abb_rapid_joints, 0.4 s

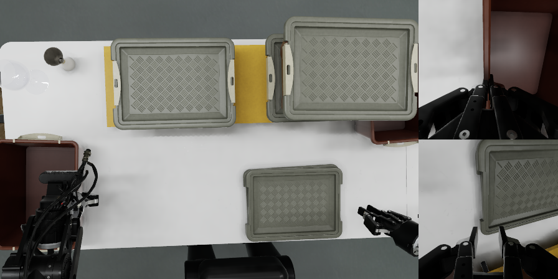R joints -7 -80 69 110 -62 41 -9, 267 -324 123, 27 35 -90, 0 93 36, 31. L joints -95 52 45 -73 53 -51 7, 341 456 119, 1 14 -99, 5 99 14, 4. Camera 523 181 1033, -5 -8 -100, -2 -100 8
T_ROB_R: MoveAbsJ [-7.4,-80.1,69.1,109.6,-62.2,41.1,-8.9], vmax, fine, tool0;
T_ROB_R: g_MoveTo 31.2;
T_ROB_L: MoveAbsJ [-95.1,52.1,45.4,-72.6,52.7,-51.5,7.2], vmax, fine, tool0;
T_ROB_L: g_MoveTo 4.3;

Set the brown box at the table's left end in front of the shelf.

T_ROB_R: g_MoveTo 30.2;
T_ROB_L: MoveAbsJ [-98.2,53.7,45.6,-75.2,53.1,-53.4,8.2], vmax, fine, tool0;
T_ROB_L: g_MoveTo 0.0;
